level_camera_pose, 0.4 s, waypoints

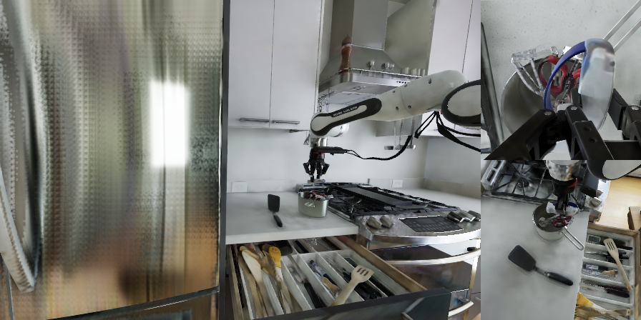R 400 169 844, -2 100 -2, -99 -3 -12, 30. Camera 380, 0 9 100, 100 -3 0
R600542461498600498401497488030

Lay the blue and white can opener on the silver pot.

R603548475501600496400501491000
